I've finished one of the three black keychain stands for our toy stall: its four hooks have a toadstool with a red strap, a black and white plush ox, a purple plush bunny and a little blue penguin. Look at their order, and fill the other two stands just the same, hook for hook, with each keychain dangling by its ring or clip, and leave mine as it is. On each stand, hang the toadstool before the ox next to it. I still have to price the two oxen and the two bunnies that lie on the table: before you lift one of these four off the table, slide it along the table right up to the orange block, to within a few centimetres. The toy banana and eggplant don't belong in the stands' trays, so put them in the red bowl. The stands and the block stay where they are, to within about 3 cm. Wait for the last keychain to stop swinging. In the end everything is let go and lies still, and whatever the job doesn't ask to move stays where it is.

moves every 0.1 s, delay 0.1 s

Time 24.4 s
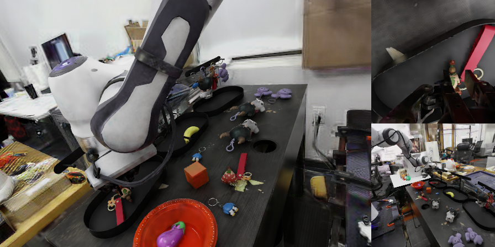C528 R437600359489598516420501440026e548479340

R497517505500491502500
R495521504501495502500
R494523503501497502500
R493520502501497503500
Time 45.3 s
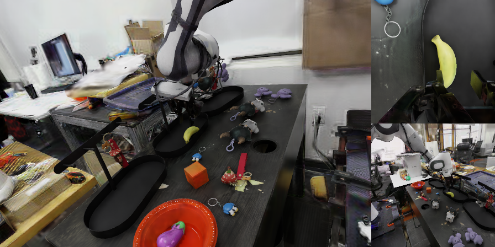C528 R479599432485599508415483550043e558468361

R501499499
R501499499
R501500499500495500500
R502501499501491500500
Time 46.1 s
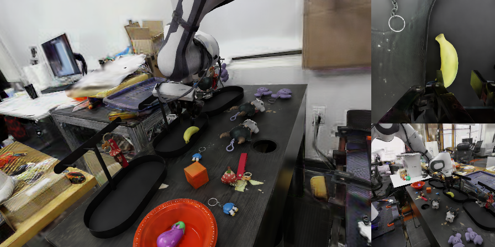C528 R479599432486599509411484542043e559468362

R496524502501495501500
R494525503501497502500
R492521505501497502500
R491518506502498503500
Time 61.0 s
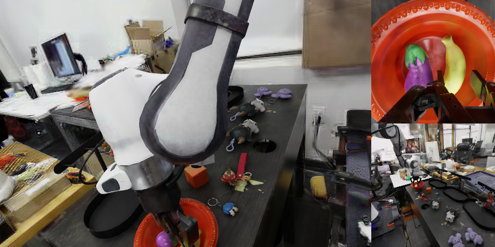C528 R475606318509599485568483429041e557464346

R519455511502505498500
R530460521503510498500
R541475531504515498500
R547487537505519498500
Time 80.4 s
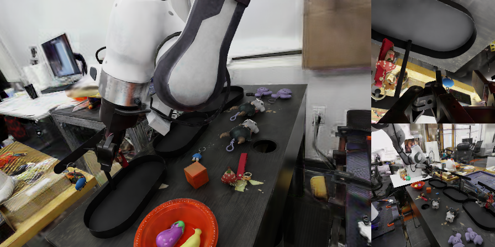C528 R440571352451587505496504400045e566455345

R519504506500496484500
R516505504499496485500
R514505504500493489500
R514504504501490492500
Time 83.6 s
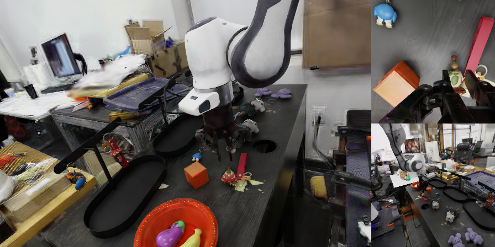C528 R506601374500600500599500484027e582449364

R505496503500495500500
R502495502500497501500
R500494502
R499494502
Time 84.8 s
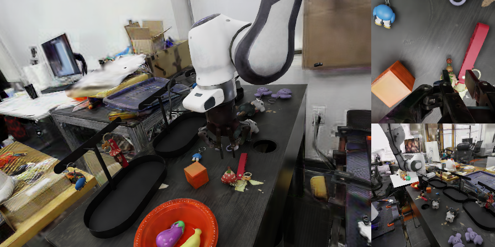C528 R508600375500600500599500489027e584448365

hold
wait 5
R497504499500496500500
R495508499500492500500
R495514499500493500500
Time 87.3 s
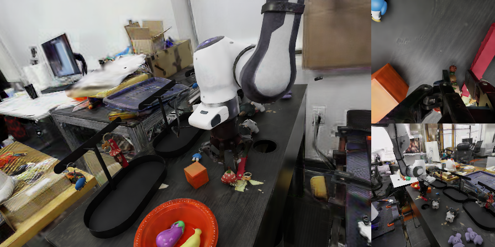C528 R509611374500600498600500496027e577455369

R494508502
R495506501
R497503501
hold
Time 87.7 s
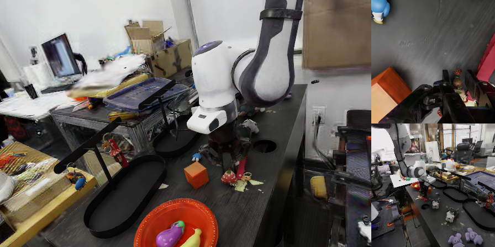C528 R507613374500600500600500496027e575456369

hold
R501498501
R501498500
R501498500
R501498500
R501498500
R501498500
R501498500
R501498500
R501498500500500500473
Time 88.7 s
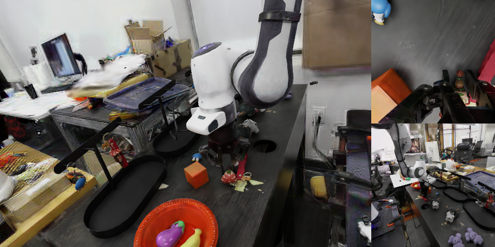C528 R507614375500600500600500495027e574457370

R501498500500500500473
R501498500500500500475
R502498500500500500486
R502498500500500500488
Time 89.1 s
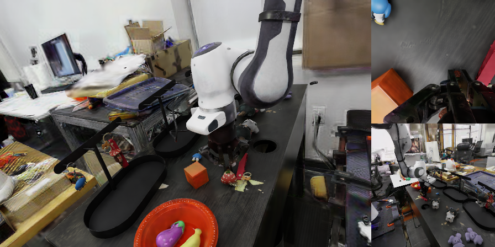C528 R507614375500600500600500495012e574457370

R502498500500500500488
R502499499500500500488
R502499499
R503500499
R502500499
hold
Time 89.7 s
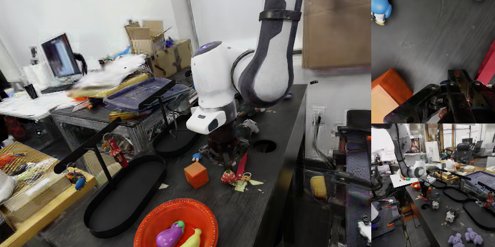C528 R507613375500600500600500495012e575456369

R500492500
R500485500
R500469500
R501456499
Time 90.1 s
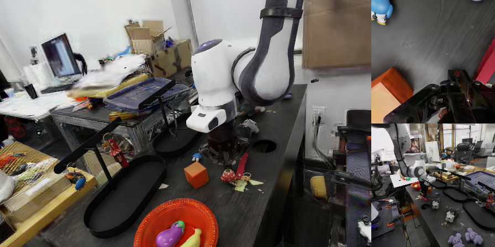C528 R507611375499600500600501495012e576455369

R504444500500504498490
R505436500500508498490
R507431500500511497490
R508430500500512498490
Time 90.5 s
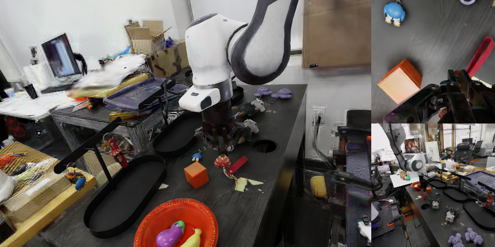C528 R505599375498600500600502491012e583448365

R507432508500515498490
R505435516500518498490
R502448527499519498490
R498461534498521499490
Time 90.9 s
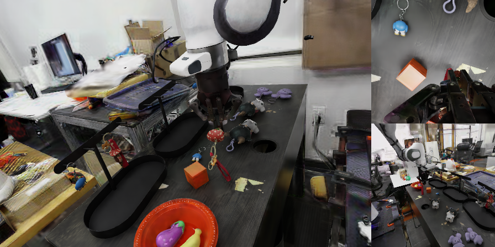C528 R506578379499600502596501473012e595439353

R494473533498519499490
R491484536497519499490
R488490539496519499490
R487493538496518499490
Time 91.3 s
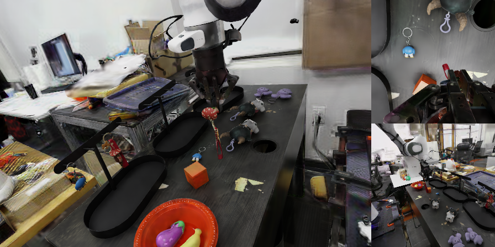C528 R507569390499600503589502455012e599437351

R484496541496518499490
R483498543496518499490
R483499541496517499490
R483500544496517498490
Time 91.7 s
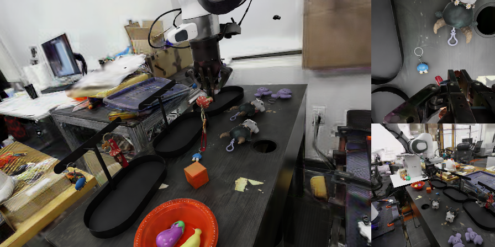C528 R506567400499600503581503441012e598438354

R483500547497517498490
R483500544497516498490
R483500546497516499490
R483501547497516499490
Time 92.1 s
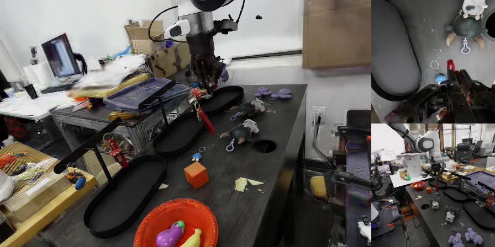C528 R504565413499600503570503428012e595441360

R484501545497515498490
R484501547497515498490
R484502548497516498490
R485502546497515498490
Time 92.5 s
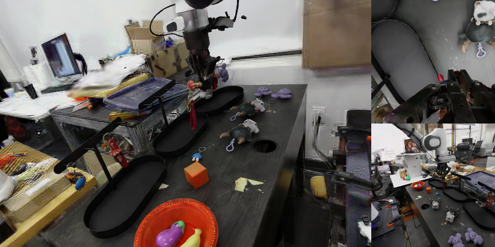C528 R502563427498600502556503417012e593444367

R485503545497515498490
R484504541497514498490
R485505536497512498490
R486506528497510498490
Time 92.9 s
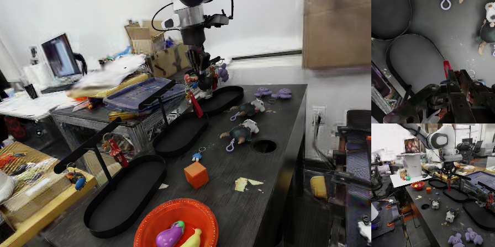C528 R500561439498600502543503410012e590448372

R484507522497506498490
R483507517498504498490
R483507514498502498490
R484507512498501498490
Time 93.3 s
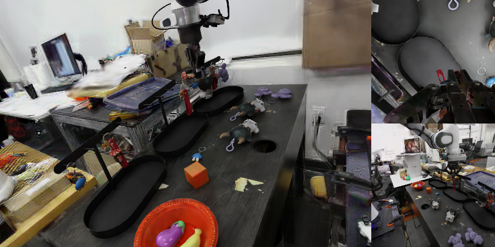C528 R498561445498600502537502407012e588451376

R485508511498501498490
R485508510498501497490
R485508509498501497490
R486508508498500497490
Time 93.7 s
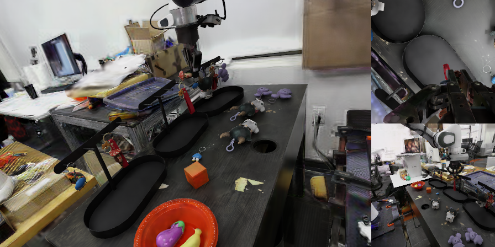C528 R496561448498600501536502407012e586454378

R488508506498500497490
R491508505498500497490
R493508504
R494508503
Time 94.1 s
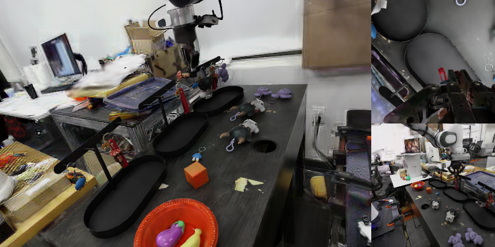C528 R494561449498600501536502407012e585455379

R494508502
R494508502
R493507503
R494504503
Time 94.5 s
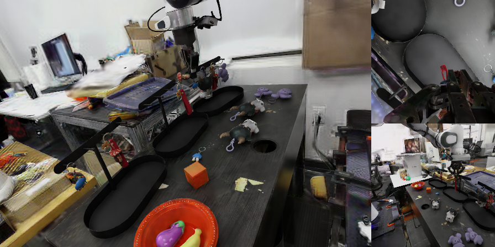C528 R494562449500600500536500407012e584457380

R496501503
R499498502
R501497501
R501497500
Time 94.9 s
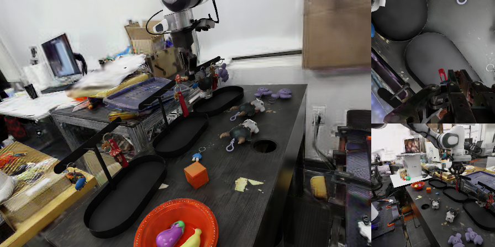C528 R492563450501600499536499407012e582459381

R502499499
R502499498
R502500498
R502500498
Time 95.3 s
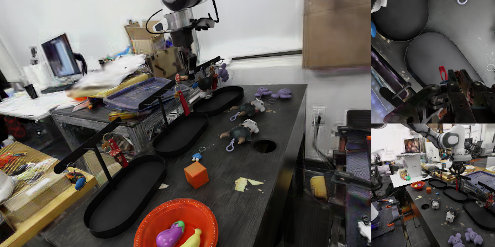C528 R492563450501600499536499407012e582459381

R502500498
R502500498
R502500498
R502500498
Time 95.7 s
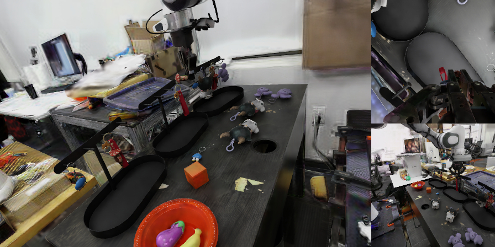C528 R492563450501600499536499407012e582459381

R502500498
R497499501
R492499504
R487499507
R482499509
R478500512
R476502514
R476505516500501501490
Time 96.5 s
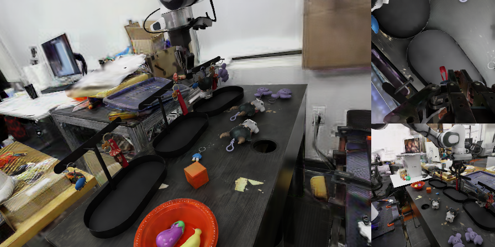C528 R490562451501600500536500407012e581460381

R477507518501502501490
R486511517502509503490
R494513516504515505490
R499517514506520507490
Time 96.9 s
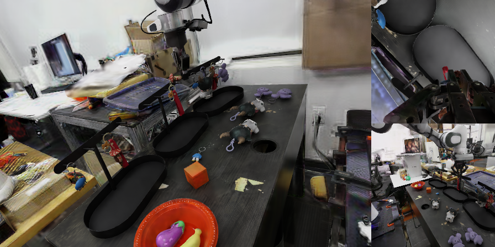C528 R486563454499600501532501405012e579463383

R503519510507522509490
R506522503507523510490
R508521498506524511490
R508520494506523511490
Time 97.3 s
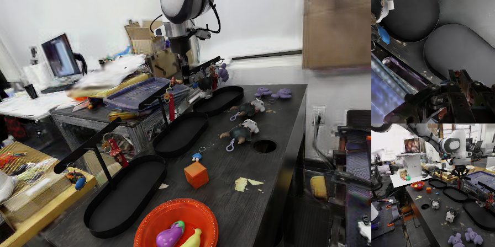C528 R486569457493599508510508401012e579462383

R508518492505523511490
R505519492504516514490
R502521492503509516490
R502515494502505513490
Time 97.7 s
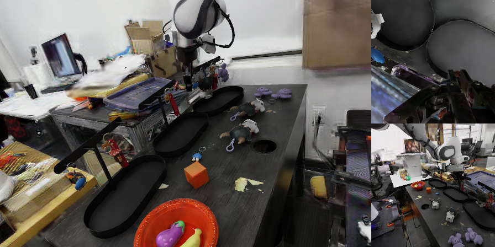C528 R487576456484598515489513401012e580460381

R501514496501503513490
R498511497501501513490
R496510497501500513490
R496508498501499510490
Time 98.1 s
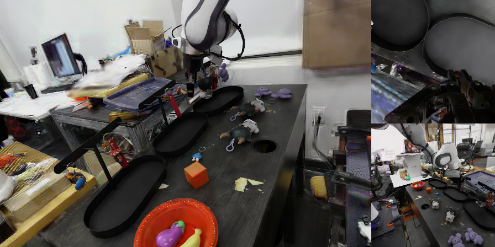C528 R487581455474595518484514402012e581460382

R495508498501499509490
R493508498501499509490
R491509498500499510490
R491510499500499510490
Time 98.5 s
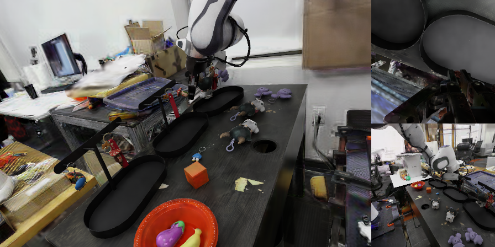C528 R487583454467593519483514402012e583460383

R491511500501499510490
R492509501501499509490
R493507502501499507490
R494504502500499506490
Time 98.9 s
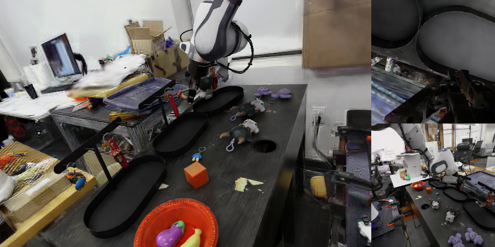C528 R486585453462590519482513402012e584461385

R495501503500499505490
R495500504500499504490
R495500504501499503490
R496501503
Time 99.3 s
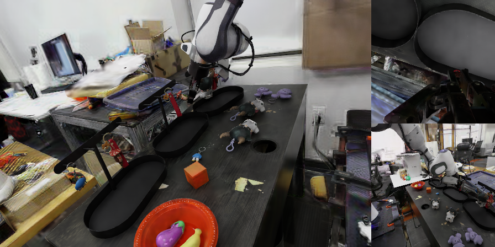C528 R486586453459589519482512402012e585462387

R496502502
R497501501
R498500501
R498499502
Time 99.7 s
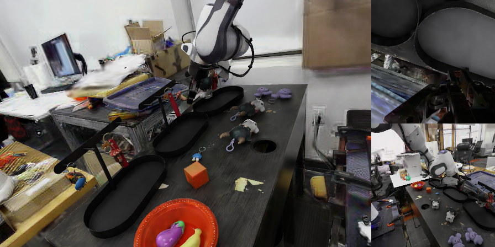C528 R485586453457588519482513402012e585463388

R499499502
R499499502
R499499502
hold
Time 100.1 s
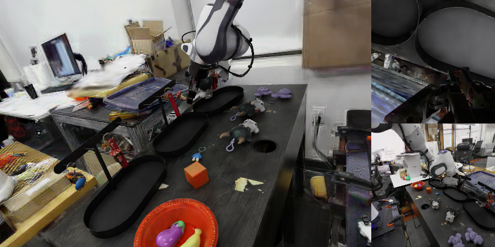C528 R485586453457588519482513402012e585463388

hold
hold
hold
hold
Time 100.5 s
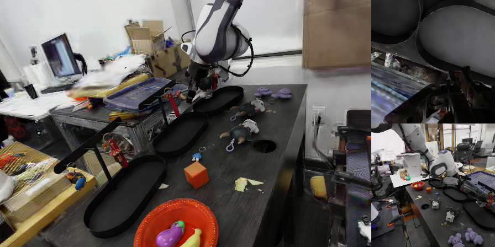C528 R485586454457588519482513402012e585463388

hold
hold
hold
R500500499500500500518
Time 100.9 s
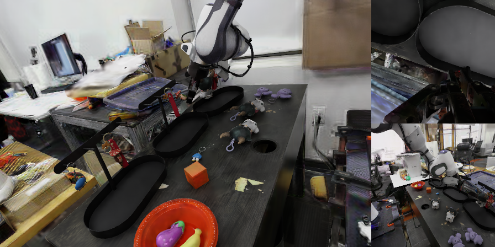C528 R485586454457588519482513402012e585463388

R500500499500500500518
R500500499500500500518
R500500499500500500509
hold
